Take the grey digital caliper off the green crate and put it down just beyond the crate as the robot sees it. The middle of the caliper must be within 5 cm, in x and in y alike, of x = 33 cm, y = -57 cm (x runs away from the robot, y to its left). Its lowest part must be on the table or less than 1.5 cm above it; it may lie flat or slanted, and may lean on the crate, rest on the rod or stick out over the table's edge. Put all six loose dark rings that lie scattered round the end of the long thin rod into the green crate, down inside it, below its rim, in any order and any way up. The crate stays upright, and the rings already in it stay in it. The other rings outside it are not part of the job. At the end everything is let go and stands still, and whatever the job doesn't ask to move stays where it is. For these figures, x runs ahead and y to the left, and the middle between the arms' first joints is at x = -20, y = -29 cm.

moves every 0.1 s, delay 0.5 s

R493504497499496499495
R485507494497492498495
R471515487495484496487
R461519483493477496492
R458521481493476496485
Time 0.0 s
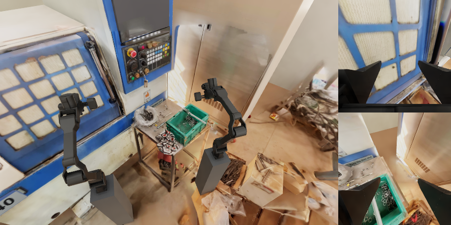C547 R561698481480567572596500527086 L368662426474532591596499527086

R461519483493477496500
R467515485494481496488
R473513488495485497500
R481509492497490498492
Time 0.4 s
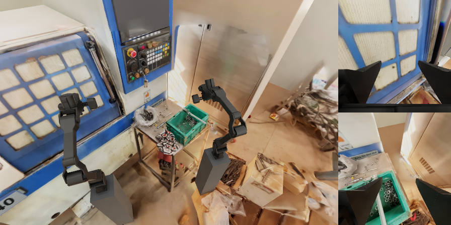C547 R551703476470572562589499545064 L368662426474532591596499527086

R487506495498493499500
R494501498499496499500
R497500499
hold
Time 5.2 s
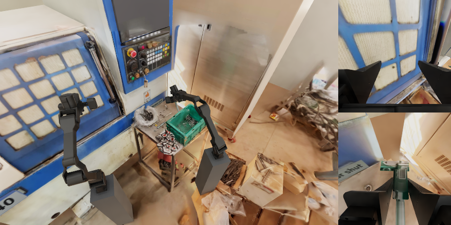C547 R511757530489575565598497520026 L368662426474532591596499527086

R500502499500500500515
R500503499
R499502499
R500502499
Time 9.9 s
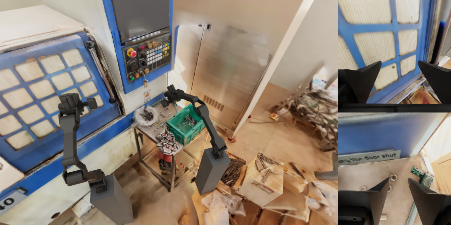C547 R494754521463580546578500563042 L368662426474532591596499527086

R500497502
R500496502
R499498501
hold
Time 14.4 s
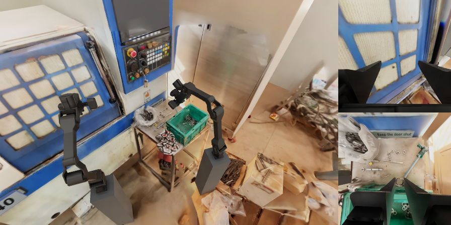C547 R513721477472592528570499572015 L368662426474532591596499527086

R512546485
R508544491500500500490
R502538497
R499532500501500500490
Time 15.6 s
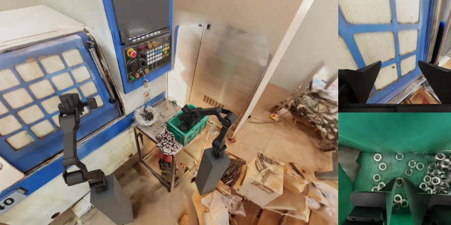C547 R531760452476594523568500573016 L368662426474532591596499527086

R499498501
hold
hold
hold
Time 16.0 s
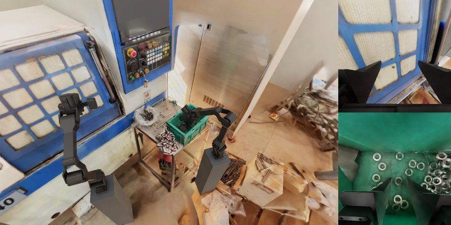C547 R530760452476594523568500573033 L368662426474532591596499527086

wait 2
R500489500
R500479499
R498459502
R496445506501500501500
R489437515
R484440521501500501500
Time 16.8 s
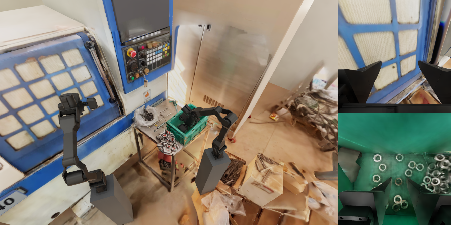C547 R530759452475594523568500573033 L368662426474532591596499527086

R477446531
R472452536501501501500
R467472545501501502500
R465489552502502502500
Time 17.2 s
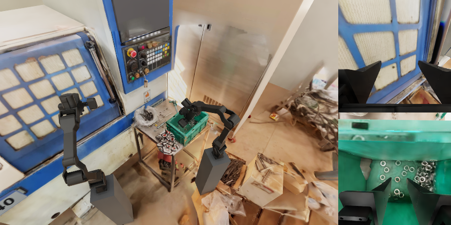C547 R529742454475594524568499573033 L368662426474532591596499527086

R467514553502502501500
R470527551502501502500
R473537549502501502500
R473539549503502503500
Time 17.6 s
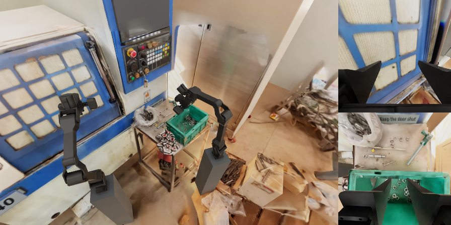C547 R519722468474593526569499573033 L368662426474532591596499527086

R476539542503502503500
R480539537502501502500
R485535528501501502500
R488530522502501502500
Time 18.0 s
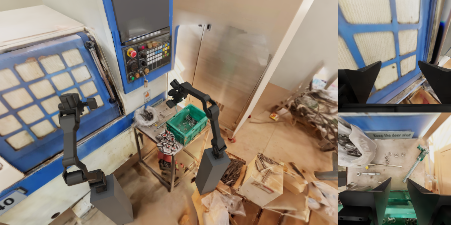C547 R506728488472592528571499571033 L368662426474532591596499527086

R493522515
R495515510
R497507504
R500502502
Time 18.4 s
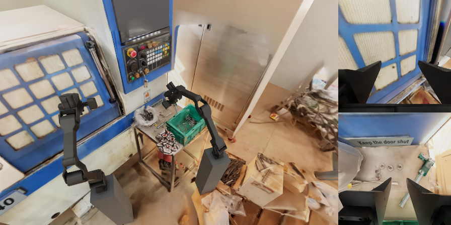C547 R498745504470590532572500569033 L368662426474532591596499527086

hold
hold
hold
hold
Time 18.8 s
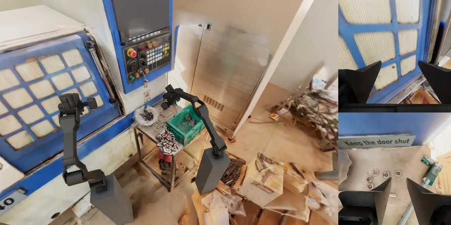C547 R495753509469589533572500569033 L368662426474532591596499527086

R495509504500498500500
R491518507500496500500
R491522507500496500500
R493523506
R496518504
R499513502
R500507500
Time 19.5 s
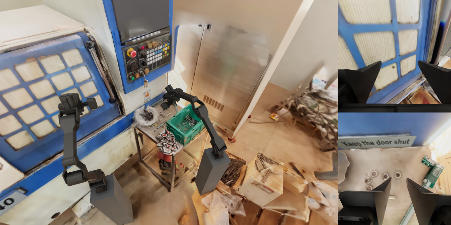C547 R493757511468589532571500570033 L368662426474532591596499527086

R500504500
R500503500500499500474
R500503499500499500474
R500503499500500500487
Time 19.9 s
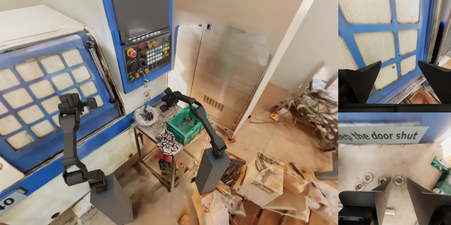C547 R492763512467589532570500572033 L368662426474532591596499527086

R501503500499500500493
R501503500499500499493
R501502500500500500493
R501502499
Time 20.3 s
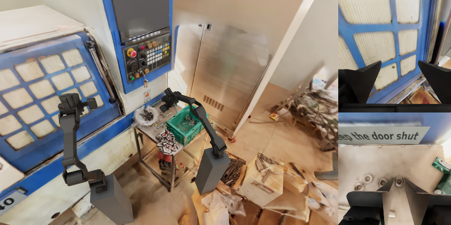C547 R491764512466588532569500572018 L368662426474532591596499527086

R501502500
hold
hold
hold
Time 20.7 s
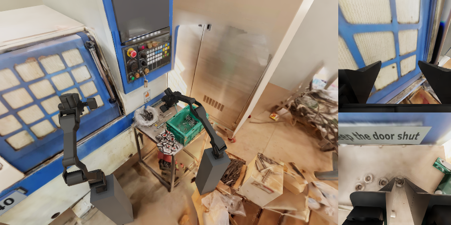C547 R491764512466588532569500573015 L368662426474532591596499527086

hold
R501490499
R501479499501500501490
R507460490
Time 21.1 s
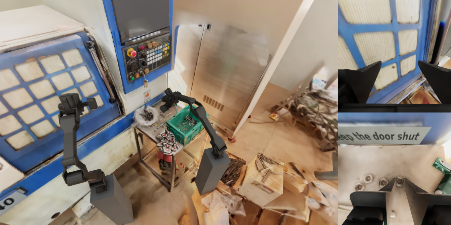C547 R491764512466588532569500573015 L368662426474532591596499527086

R511444482
R517439472500500499490
R522443466
R528451459498500498490
R531457456497500498490
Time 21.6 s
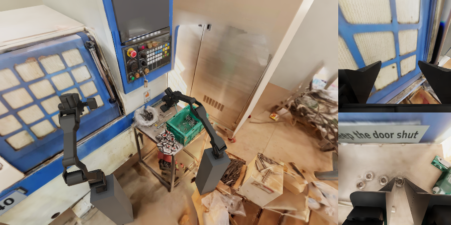C547 R493758511466589532569500572015 L368662426474532591596499527086

R533461453497499497490
R534461453497499497490
R536475451497499497490
R539489448497500497490
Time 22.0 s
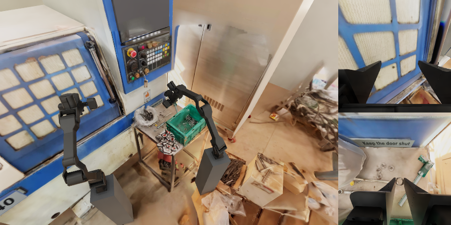C547 R500738500468590531569499573015 L368662426474532591596499527086

R537515452
R535532458
R528546468
R522548474500499500490
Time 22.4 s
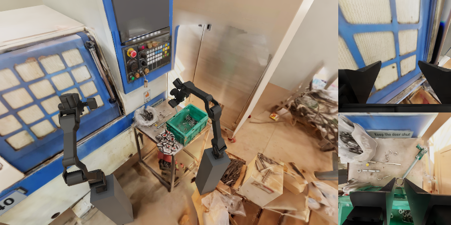C547 R515721479472593526569500573015 L368662426474532591596499527086

R515549482
R510547488
R504541495500500500490
R500536499
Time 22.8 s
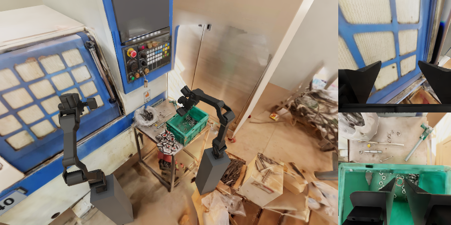C547 R528730464475594524569500573015 L368662426474532591596499527086

R498525501
R498517500
R498505501500500501519
R499500501500500501519
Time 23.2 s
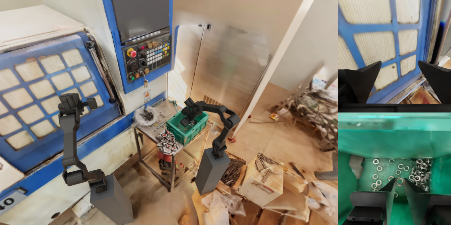C547 R534752456475594523568500573015 L368662426474532591596499527086

R498497501501500501516
R499498501
R499498501
R499498500
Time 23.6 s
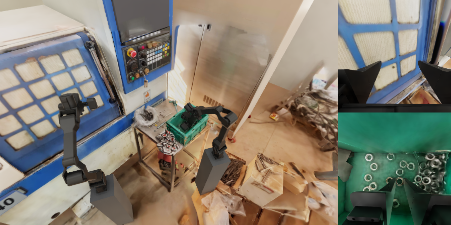C547 R534760456476594523568500573017 L368662426474532591596499527086

hold
hold
hold
hold
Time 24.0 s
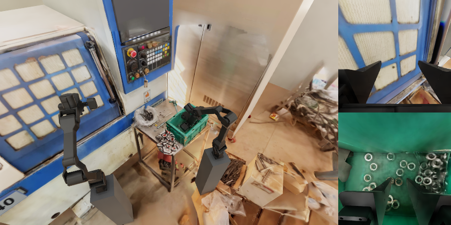C547 R534760456476594523568500573033 L368662426474532591596499527086

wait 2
R500490500
R500479500
R498460503
R496446504500500501500
R488439512
R482441518501499501500
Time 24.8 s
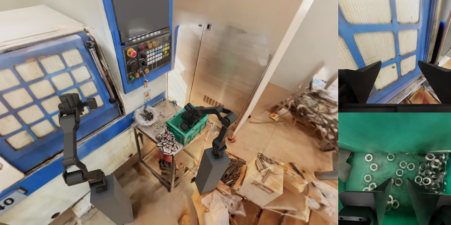C547 R534759456475594524568500573033 L368662426474532591596499527086

R473446526501498501500
R469452530501498501500
R462470538501497501500
R457486543501496502500
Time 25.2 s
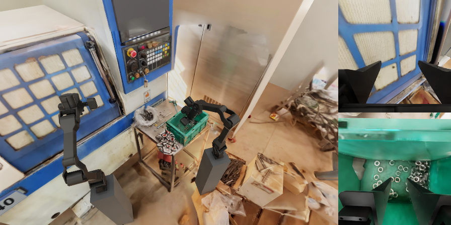C547 R532739459475594524568500573033 L368662426474532591596499527086

R457512543501495502500
R460527541501496502500
R462538538501495502500
R463539538502495503500
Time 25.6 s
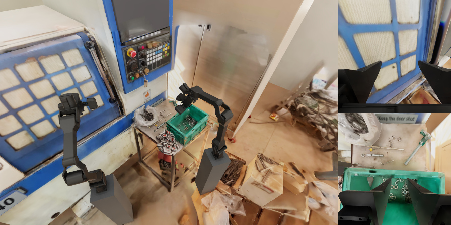C547 R521722470473593525567500574033 L368662426474532591596499527086

R468540533502495503500
R472540529502496502500
R479535522502497502500
R484530516501497502500
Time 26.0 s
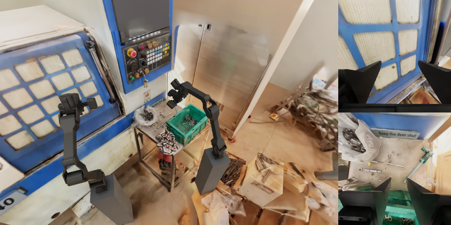C547 R505728486469592524562500578033 L368662426474532591596499527086

R489521510
R493515507501498501500
R497507504
R499503501
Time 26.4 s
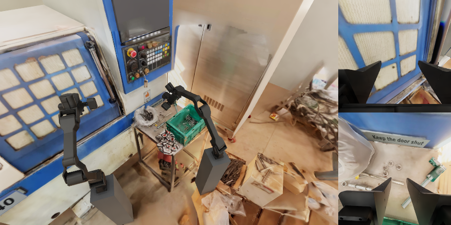C547 R493745499465591524557501582033 L368662426474532591596499527086

hold
hold
hold
R495508502500497500500
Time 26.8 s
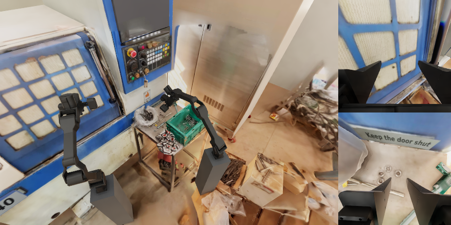C547 R489753503463590524555501584033 L368662426474532591596499527086

R490517505500493501500
R489521505500492501500
R491523504500493501500
R495517502500497501500
R497514501
R500508500
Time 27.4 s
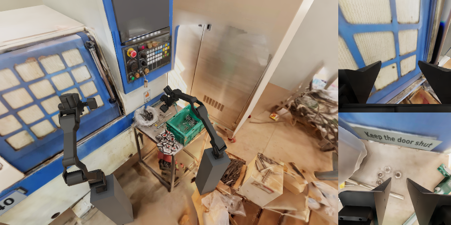C547 R488755503462589523553501585033 L368662426474532591596499527086

R500503500
R500503499500500499474
R500503499500500499474
R500503499500500499487
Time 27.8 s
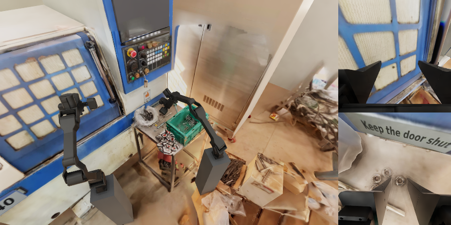C547 R485764504459589520546501589033 L368662426474532591596499527086

R500503498499500500493
R500503499499500500493
R500502499500500500493
hold
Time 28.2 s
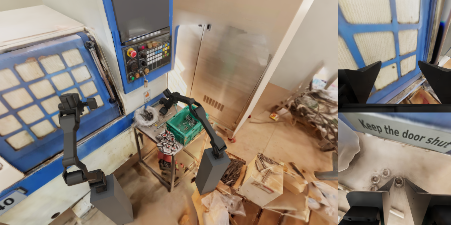C547 R485764505459589521546501589018 L368662426474532591596499527086

hold
hold
hold
hold
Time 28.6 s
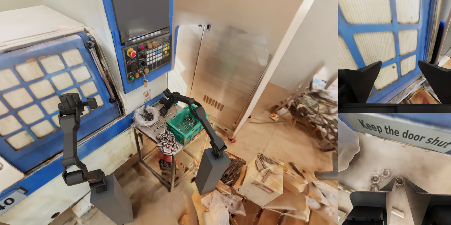C547 R485764505458589521546501589015 L368662426474532591596499527086

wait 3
R501490499
R501480498500500501490
R507459491501502500490
R514442485502505500490
R521438475500506498490
R527442470498507496490
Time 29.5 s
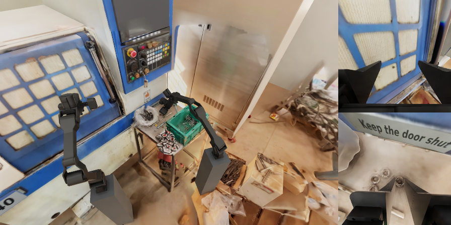C547 R485764505459589521546500589015 L368662426474532591596499527086

R533450463496507494490
R537455459495508493490
R540461456494507492490
R541463456494507492490
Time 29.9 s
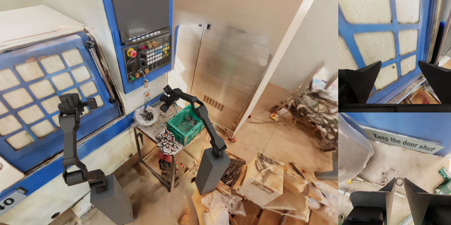C547 R490745498461589522550500586015 L368662426474532591596499527086

R543478453495507494490
R545494451496507494490
R543517454497505496490
R540531459498504497490
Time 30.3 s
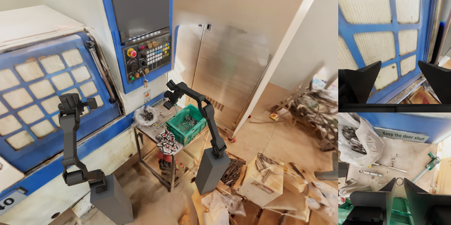C547 R501729484471594519557501582015 L368662426474532591596499527086

R534542466499503498490
R529545471500503499490
R520548481
R513548488500501499490
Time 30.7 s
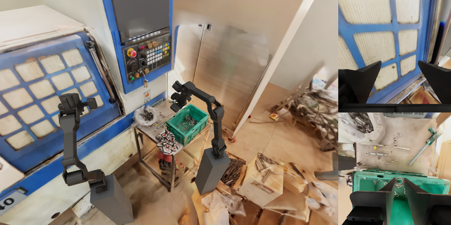C547 R521723462483598514565500576015 L368662426474532591596499527086

R506542495
R502537499
R499526502500500500490
R498517502
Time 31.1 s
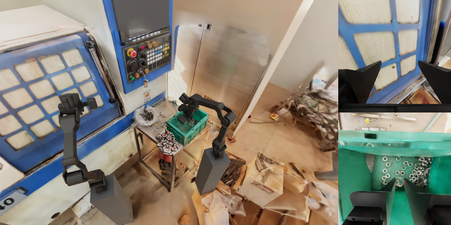C547 R532739451486598513568500574015 L368662426474532591596499527086

R498506503501500501519
R499501503501501501519
R500498502501501500516
R500497502
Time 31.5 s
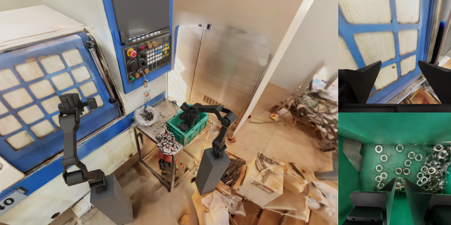C547 R534756448487598512568500573015 L368662426474532591596499527086

R500498502
R499498502
R499498501
hold
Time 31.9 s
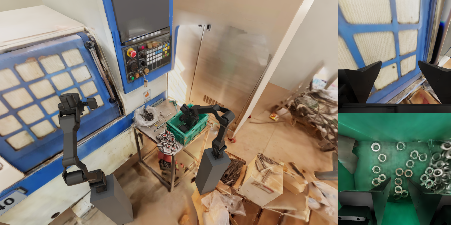C547 R534760448487599512568500573035 L368662426474532591596499527086

hold
hold
hold
hold
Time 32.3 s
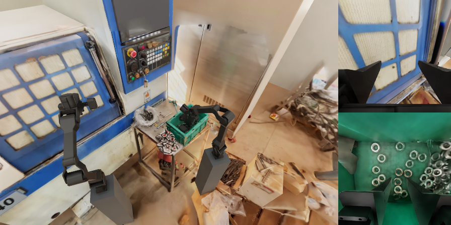C547 R534759449488599512568499573033 L368662426474532591596499527086

R500490499
R500480499500499501500
R499462501501499502500
R496449502
R487442511501499502500
R479443517501498502500
R471450525501497502500
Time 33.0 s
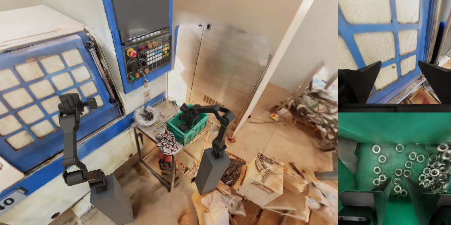C547 R534757449487598513568499573033 L368662426474532591596499527086

R466455529501496502500
R459469534501495503500
R454480538501493505500
R454504538502492506500
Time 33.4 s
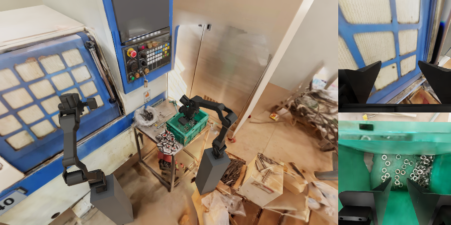C547 R530737452485598514568500574033 L368662426474532591596499527086

R455520537503491507500
R458536533502490507500
R460541531503490508500
R467543526503490508500
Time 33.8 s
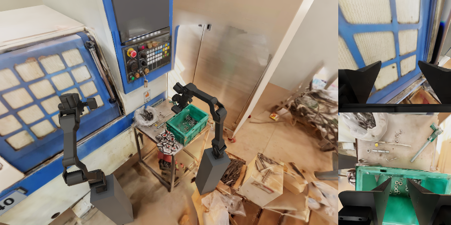C547 R515721465480597514563501577033 L368662426474532591596499527086

R473544521503491507500
R481538515502492506500
R486533511502494505500
R491522506501496503500
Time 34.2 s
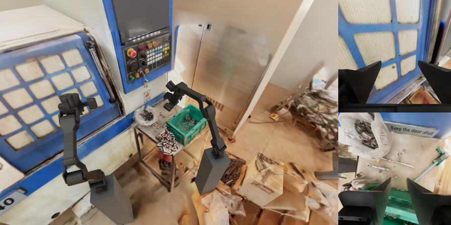C547 R498731479469594514553505585033 L368662426474532591596499527086

R495516504501497502500
R498508502
R499504500
hold
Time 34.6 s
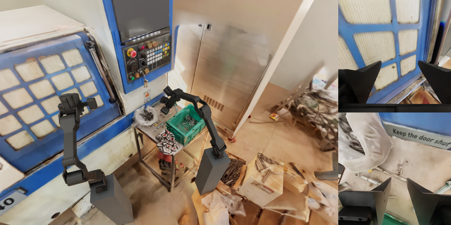C547 R488747487458590513542506591033 L368662426474532591596499527086

hold
hold
hold
R494508502500500502500
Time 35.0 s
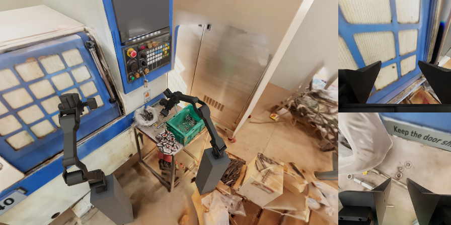C547 R486753488455589512538506592033 L368662426474532591596499527086

R488518504501500503500
R487523503501500503500
R489524502501500503500
R494519501
R499515500
R500508499
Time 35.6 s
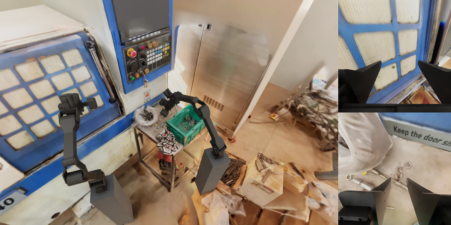C547 R485755489454588513538506592033 L368662426474532591596499527086

R500504500
R500504499500500500474
R500503500500500500474
R500503499499500499487
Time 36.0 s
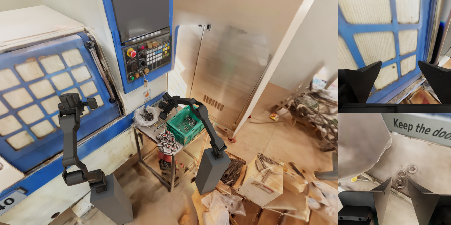C547 R482763489451586514538506592033 L368662426474532591596499527086

R501502499499500499493
R501502499500500500493
R501503499500500500493
hold
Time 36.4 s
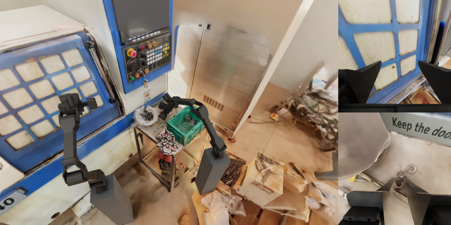C547 R482763490450585515538506592018 L368662426474532591596499527086

hold
hold
hold
R501491499
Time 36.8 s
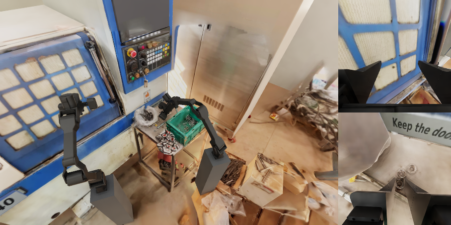C547 R482763490450585515538506592015 L368662426474532591596499527086

R501480499
R507460496499503497490
R512441495499506495490
R522435489498508494490
R530439485497509493490
R538447479497509492490
